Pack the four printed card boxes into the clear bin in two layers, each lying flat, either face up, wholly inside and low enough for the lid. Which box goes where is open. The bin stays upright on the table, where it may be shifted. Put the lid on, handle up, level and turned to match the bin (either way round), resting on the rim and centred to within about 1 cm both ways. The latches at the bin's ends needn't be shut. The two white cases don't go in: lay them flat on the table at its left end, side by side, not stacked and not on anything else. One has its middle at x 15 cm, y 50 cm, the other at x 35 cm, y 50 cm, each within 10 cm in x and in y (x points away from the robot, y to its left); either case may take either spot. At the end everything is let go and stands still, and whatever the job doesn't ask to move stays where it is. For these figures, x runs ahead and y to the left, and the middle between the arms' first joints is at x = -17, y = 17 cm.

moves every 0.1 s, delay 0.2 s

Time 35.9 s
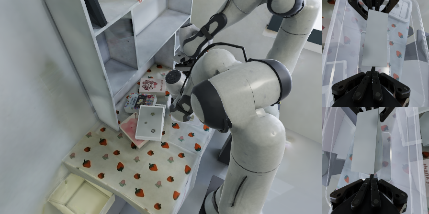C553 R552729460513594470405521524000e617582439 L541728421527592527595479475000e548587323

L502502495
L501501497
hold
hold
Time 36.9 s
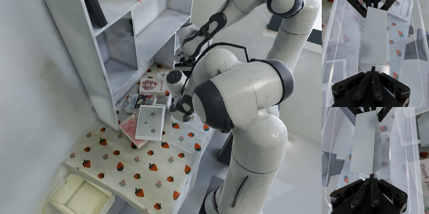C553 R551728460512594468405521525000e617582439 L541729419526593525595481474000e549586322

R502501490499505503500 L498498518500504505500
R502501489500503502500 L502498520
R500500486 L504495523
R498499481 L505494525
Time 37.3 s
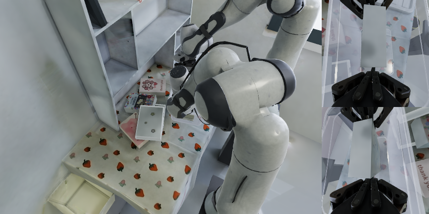C553 R549729457508593464407519530000e617582439 L539728420519596521594488469000e550586323

R500499483 L503496521
R501499483 L503496521
R501498484502501504500 L503495522503500501500
R500497484503501507500 L503494522504500503500
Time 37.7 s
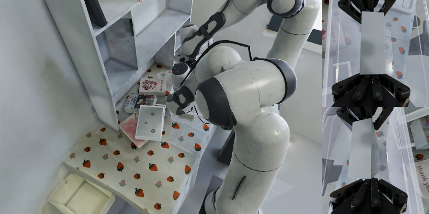C553 R549729456507593464406519530000e617582438 L540728422518596520594488469000e551586324

R500496484503500510500 L503494522505500505500
R501493484503500512500 L503493522505499507500
R502492483503499513500 L503492521506499508500
R503491482503499513500 L504492521507499509500
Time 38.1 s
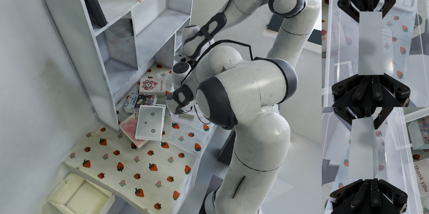C553 R548730457501594466406512531000e618582438 L539727422516597519595491469000e552586324

R503490481503499512500 L504493519508499509500
R503490480503498512500 L504493518508499509500
R504491478502498511500 L506495516507499507500
R506492477502497509500 L508496515507499506500
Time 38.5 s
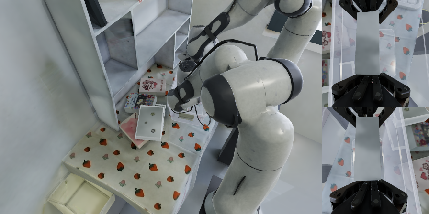C553 R547730458489595470405499531000e622581436 L539727423507598520595499470000e554586324

R510494476501497506500 L511498514506499503500
R513497475500497503500 L514501513506499501500
R516499475499497499500 L517502512506499498500
R519500474498497496500 L519504513506500496500
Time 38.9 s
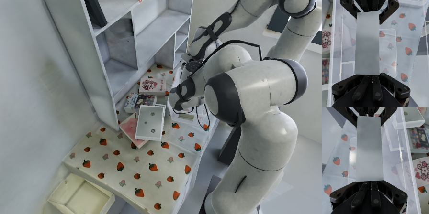C553 R547730458481594473405490530000e624580435 L540727423502598521596504472000e556585324

R521501474498497494500 L521504513505499494500
R524502475498497492500 L523504513505500493500
R526503474498497490500 L525505513505501492500
R528504473497497489500 L526506512505501491500
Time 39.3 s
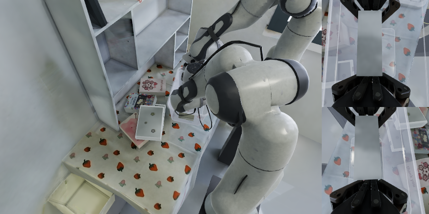C553 R549730457482594473405490529000e625580434 L542728422504598521597502475000e557585324

R525502475497497491500 L522506512504502493500
R523501478497498492500 L517507512504502495500
R520500480497498494500 L513507511504502496500
R519500483497498494500 L510508510504502497500
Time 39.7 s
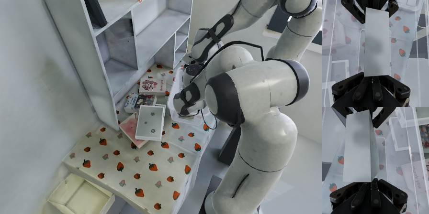C553 R551731456487595473404495528000e625580434 L546728421509597522597497476000e556585324

R517499483497498495500 L509508510504502497500
R516499483498498495500 L507507510504502497500
R515499484498498495500 L506507511504502498500
R515499484498498496500 L505507511504502498500
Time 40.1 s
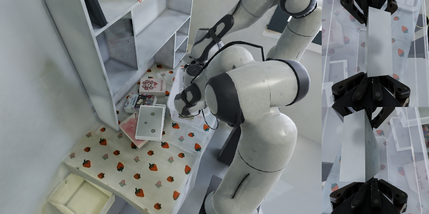C553 R553732456488595471404496528000e625580434 L547728421510597521597496476000e556585324

R514499484498498496500 L505507511504502498500
R514499484498498496500 L505507511504502498500
R514499484498498496500 L505507511504502498500
R514499484498498496500 L505507511504502498500
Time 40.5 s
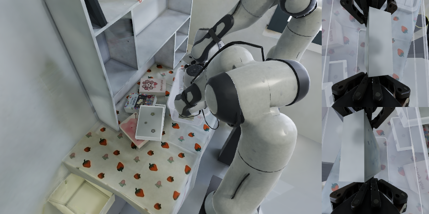C553 R553732456488595471404496528000e625580434 L547729421510597522597496475000e556585324

R514499484498498496500 L505507511504501498500
R514499484498498496500 L505507511504501498500
R514499484498498496500 L505507511503501498500
R514499484498498496500 L505507511503502498500
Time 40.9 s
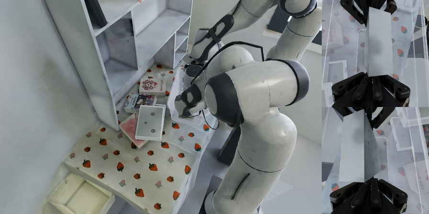C553 R553732456488595471404496528000e625580434 L547729421510597522597495475000e556585323

R514499484498498496500 L505507511503502498500
R500500500500500500500 L500500500500500500500
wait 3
R499500493 L501498507502501499500
R499500486499498500500 L501495514505501498500
R504500484499498499500 L507496513506501497500
R508501482 L512496512506502498500
R513501480499499498500 L517497512506502498500
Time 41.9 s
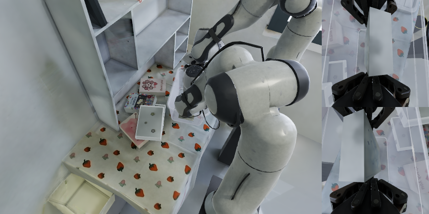C553 R553732456488595471404496528000e625580434 L547729421511597523597495475000e556585323

R518501478499499497500 L519497512506502499500
R522501475498499496500 L523498511506502498500
R525500474498499496500 L525498511506502498500
R521499474498498497500 L519497512506502499500
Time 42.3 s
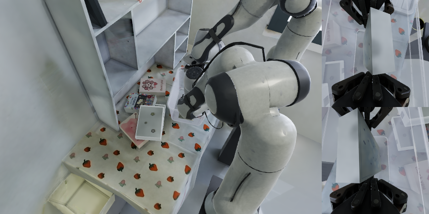C553 R554732456489595471404497528000e625580434 L550729420513596524597493475000e556585323

R517497475499498497500 L512495514506501500500
R511491477499498499500 L503490516506501500500
R506486478500498501500 L497485518506501501500
R503482478 L494480519505501501500
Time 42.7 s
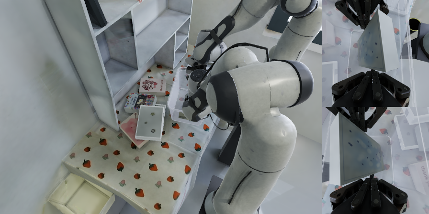C553 R557733455490595471404499528000e625580434 L556730419515596525596491475000e557585323

R501479478500498503500 L492476520505501501500
R497479479500498503500 L488476521505501501500
R494481479500498502500 L484477521505501500500
R490486480 L480481522504501500500
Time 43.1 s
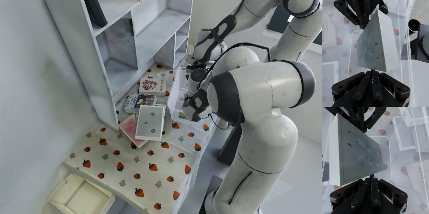C553 R556731455488595472404496528000e627579434 L555728419515595526597492475000e558584323

R485490482 L476484524504501500500
R482492483498499500500 L474486525504501500500
R479495484 L472488525504502500500
R478498483 L472490525504502500500
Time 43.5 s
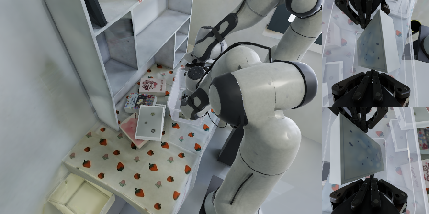C553 R552728456485595473404492527000e628579433 L551726420514595526597492476000e558584321

R476502483497499498500 L472493525503502500500
R483504481497499497500 L479495523503502499500
R489505480497499497500 L486497522503503499500
R498508479497500496500 L494502520503503499500
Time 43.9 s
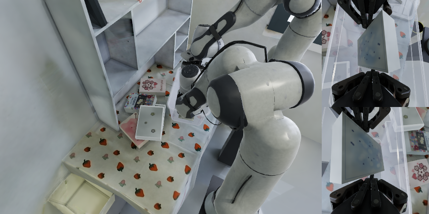C553 R546726458483595474404490526000e627579433 L544724422513595527597493476000e557584321

R503511478497500496500 L499507518503503499500
R505513478497500496500 L501511517503503500500
R506515479497500496500 L502514517503503500500
R509514479497500496500 L505514517503502500500
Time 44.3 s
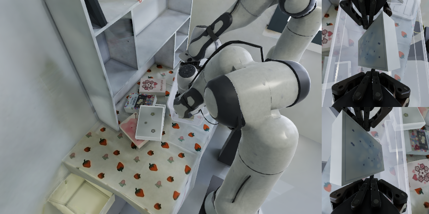C553 R545728458484595474404491526000e623580435 L543725422514595527597492476000e555585322

R511513479498500495500 L508513516503502501500
R514510478498499494500 L510511516503502501500
R517507477498499493500 L512509515502502502500
R515504480499499494500 L509506513503501502500
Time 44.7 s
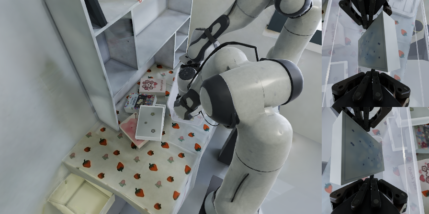C553 R547732457487595473404495527000e621581436 L545729421516595526596491475000e554586324

R513502483499499495500 L504505512503500502500
R507499486500499495500 L497503511503500502500
R502497490501499495500 L491502511502500502500
R502497490501499495500 L491502511
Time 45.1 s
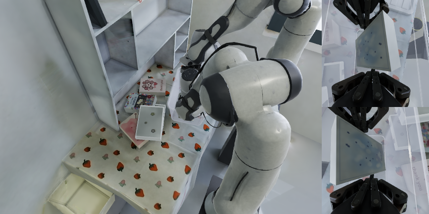C553 R549734457489595472404496527000e620581436 L547731421515596525596491474000e554586325

R501497490500499496500 L492502510
R502497490500499497500 L494502511
R502497491500499497500 L496501511
R502497491500499497500 L496501511
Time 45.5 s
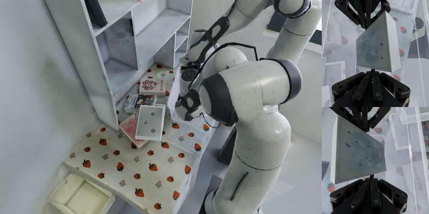C553 R549734457490596473404498527000e620581436 L546731421515596525596492473000e554586325

R502497491500499497500 L496501511
R502497491 L497501511
R501497491 L498501511
R501497490 L499501510
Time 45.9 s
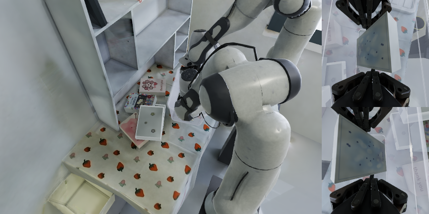C553 R549734457492596474404499527000e620581436 L545731421514596525596493473000e553586325

R501497490 L500500510
R501497490 L500500510
R501497490 L500500510
R501497490 L500500510
R501497490 L500500510
R501497490 L500500510
R501497490 L500500510
R501497490 L500500510
R501497490 L500500510
R501497487 L500498513
R500497484 L501496516
R504501482497500498500 L507498515502499499500
R508505480496500497500 L512500515503499498500
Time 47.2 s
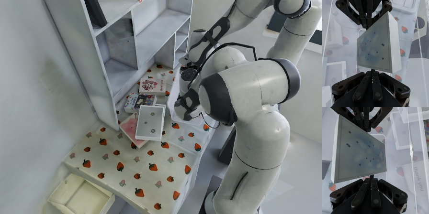C553 R549734457492596475404499527000e620581436 L545731421514596525596493473000e553587326

R508509481496500495500 L513504516503500497500
R509513481497500493500 L514509516503500496500
R506515484498499492500 L511513517502500496500
R502517486499499492500 L506515519502499496500
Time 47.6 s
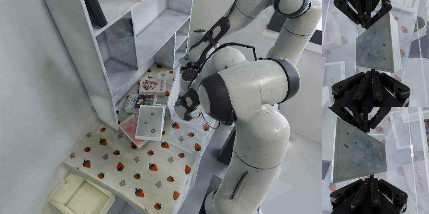C553 R550734457493596474404500527000e620581436 L547732421514596524596492473000e553587326

R497516489499499493500 L501515521502499496500
R493516491499499494500 L496514522502499497500
R493516492500499495500 L494513522
R494516492500500495500 L494511521502501499500
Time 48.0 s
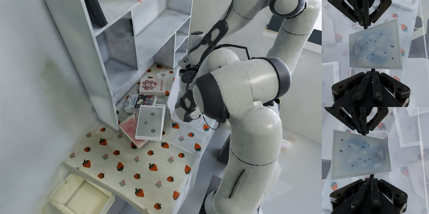C553 R551737457498597475404505527000e617582437 L548737421517596522596489474000e550589330

R497515492500500496500 L496509520502502501500
R499515492500500497500 L497507519502502502500
R500515493 L499506519502502502500
R501516494501499498500 L500505518502501502500
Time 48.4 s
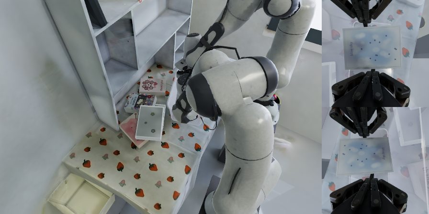C553 R549740457501597476404507527000e613584439 L547743421518596520596487475000e547593334

R500514494 L500500518503500502500
R500512494 L500498517503500501500
R500510493 L500497517503500501500
R500509493 L500497516503500501500
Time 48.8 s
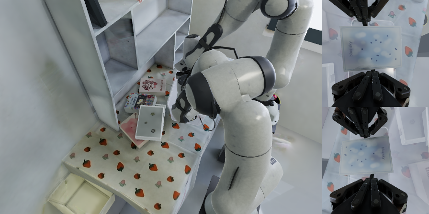C553 R549741458502597477404508526000e611585439 L546745422517597519596488474000e547594336

R501508496 L500499513503500500500
R502508499501500498500 L499500510503499500500
R503507502 L498500507503499500500
R503507505502500498500 L497500503503499500500
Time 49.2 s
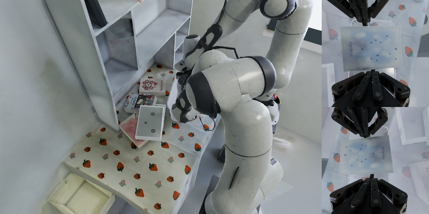C553 R549742458502597477404508526000e610585439 L546745422517597519596489474000e548594336

R504506507 L497499499503500500500
R504506509 L497498495
R504506508 L498498494
R503506507 L499498493
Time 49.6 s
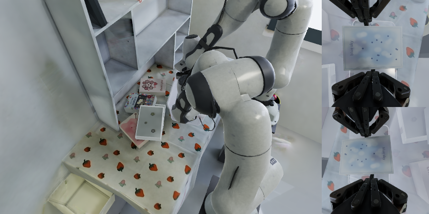C553 R549742459503597478404509526000e610585439 L545746423516597521596490474000e547595337

R503506506 L500498492
R502505506 L501498492
R502505506 L501498491
R502505506 L501498492
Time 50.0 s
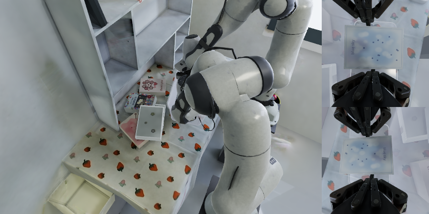C553 R549742459503597478404509526000e610585440 L545746423516596522596490475000e547595337

R502505506 L501499492
R501504506 L501499492
R499502506 L502500492
R499501506 L501500493
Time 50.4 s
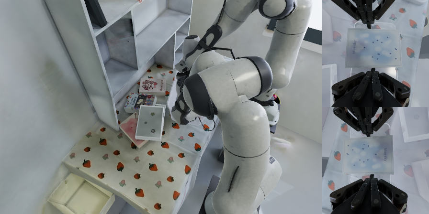C553 R550743459504597478404510526000e610585440 L545745423516596523596490473000e546595336

R498500504 L500499495
R499500502 L499497497
L499497498
L499497498
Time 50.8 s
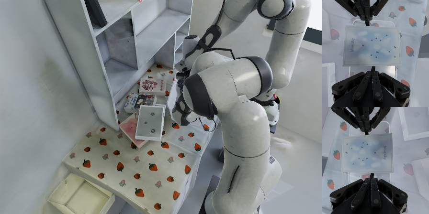C553 R550743460504597478404510526000e609586440 L545746422517596522596489473000e546595336

hold
hold
hold
hold
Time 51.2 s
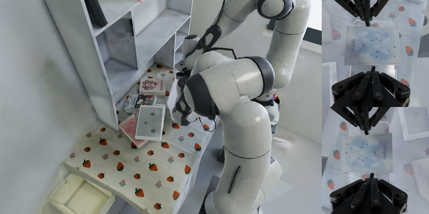C553 R550743460504597478404510526000e609586440 L545745421516596522596490473000e546594335

hold
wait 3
R502494500 L500501501500500500514
R504488500 L500500501500500501512
R505481499499500499500 L500499501500500502526
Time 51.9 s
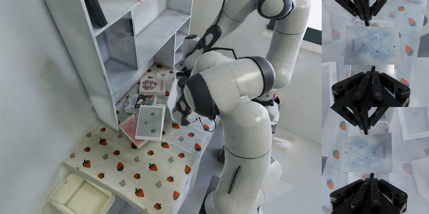C553 R550743461504598478404509526000e609586440 L545745421516596522596490473000e546594335

R506474499499501498500 L500499501501500503513
R507467498498501498500 L500498502501500504528
R507461498497501498500 L500497503502499505516
R507459498497501498500 L500498503502499505528
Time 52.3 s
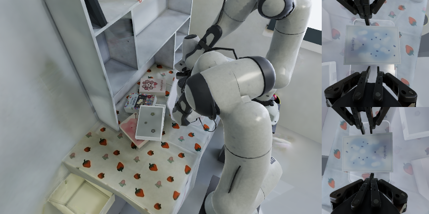C553 R550742461505598479404511526000e610585440 L545745421516596522596490473026e547594335

R507459498497501498500 L500498503502498505516
R509451498497501499500 L502501507502498504527
R510443498 L502502511502498504515
R512433498 L503504517503499503525
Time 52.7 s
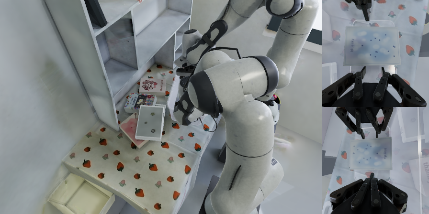C553 R551735461508597478404513526000e617582438 L545745421513597522596493473056e549594336

R514426498 L504507523503499502513
R515430504 L506507534503500502514
R516437510499502501500 L506509545
R517450517499503501500 L509510553502501501500
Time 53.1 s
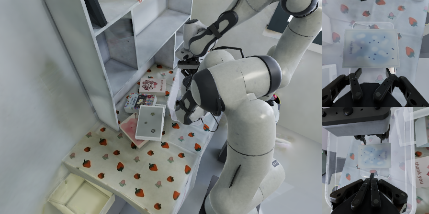C553 R553720461509597477404515526000e628579434 L547745423512597523596495473082e551594338

R517459521499504500500 L511511557501502500500
R519470524499506500500 L513512556500504500500
R521477525498507499500 L513512554500505500500
R524483527498508500500 L513513552500507500500
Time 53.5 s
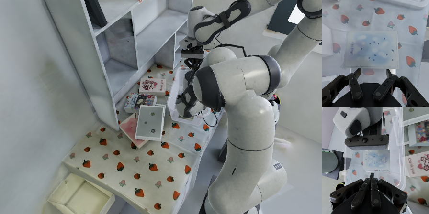C553 R556707466507597477405513528000e638578431 L550744434511596525595496471085e553597342

R527486527498509500500 L514513551500508501500
R528487528499509500500 L515513551500509501500
R528487527498508500500 L515513550500509501500e495531528
R528486525498508501500 L516513550500509501500e495532528
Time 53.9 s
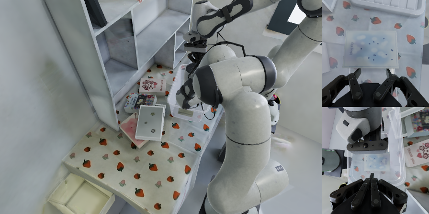C553 R562706476506597477408514537000e640578431 L554744446514596524593496464085e554601347

R528486525498508501500 L515513550500509501500
R526486524498508501500 L516513550501508500500
R525486523498507501500 L517513549501508500500
R518486514498504501500 L513513538501506500500
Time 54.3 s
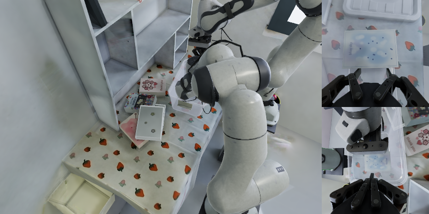C553 R569706485504597476412515546000e642578432 L558744457515596522589496455085e554606352

R511486506 L508513527501504500500
R506487499 L504513518
R504487496 L502512513
R504487496 L502511511
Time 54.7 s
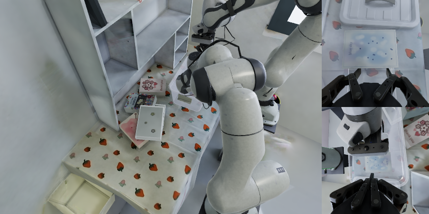C553 R574706491502597476415515551000e642578433 L562745465517596522587496451085e555611356

R504487496 L502511510
R503488497 L502510510
R502491498 L502508508
R502495498 L501505505
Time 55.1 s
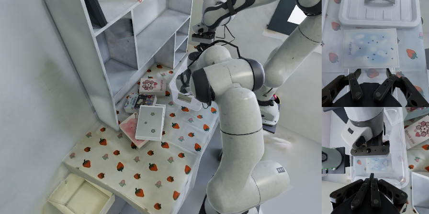C553 R574704490503597475415516550000e643578432 L562746466517596522586497449085e554612357

R501499499 L500501502
R501502498 L500498500
R500504498 L499497499
R500504498 L499496498
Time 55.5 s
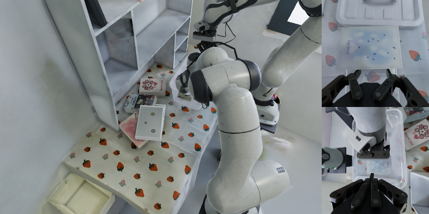C553 R575702490502597475414515550000e645578431 L562748468517596522586496449085e554615359

R500503498 L499497498
R499503499 L499497498
R499502500 L499497498
R498502501 L499497498
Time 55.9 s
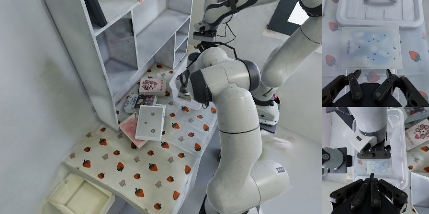C553 R575702489502597474414515549000e645578431 L562748468517596522586496449085e553615359

R498501501 L499497498
R498501501 L499497498
R498501501 L498484496
R498501501 L498471495
R498500501 L497452492
R498500500 L498439487
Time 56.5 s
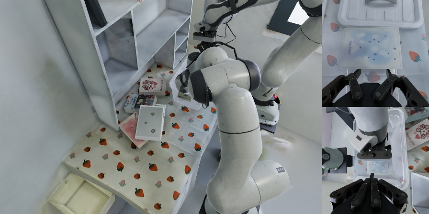C553 R575702489502597474414515549000e645578431 L562747469517596523586497450085e553614358

L498430483
L499428480
R496500497 L497431474497499500500
R495499495501500501500 L495434471497499499500
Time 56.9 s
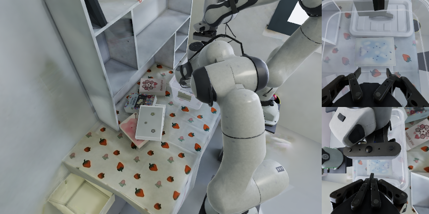C553 R575702489502597475414515549000e645578431 L560729470516596524586498449085e554606352

R484499484502498501514 L485446455496497498491
R475498473503496501507 L476457441496495496491
R463498460503494501513 L466475426495493496483
R455497451504493501500 L461488416495493495491
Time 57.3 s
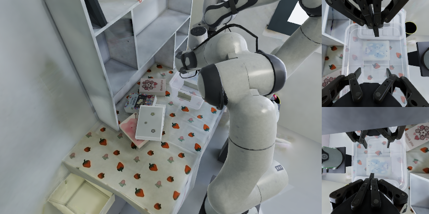C553 R573702488502597476413514548008e645578430 L556709464514596523587499451080e556595340

R451496446504493502515 L459496411495493495483
R450496446504493502507 L460498410496493495491
R449496447503493502514 L460497411497493495483
R449497448503493502507 L461496412497493495491
